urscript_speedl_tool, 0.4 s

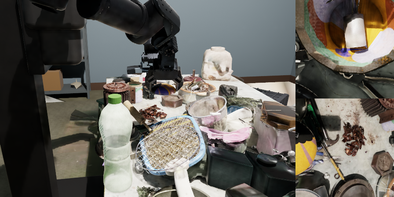R 58 273 844, 0 86 50, 100 0 0, 87. L 25 452 1300, 3 99 14, -2 -14 99, 38. Camera 476, 0 34 94, 100 -1 0

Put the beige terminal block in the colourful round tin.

speedl(in_tool([0.000, 0.000, 0.000, 0.00, 0.00, 0.00]), a=5) # right
rq_move(145) # right
speedl(in_tool([-0.001, 0.001, 0.012, 0.00, 0.00, 0.00]), a=5) # left
rq_move(185) # left
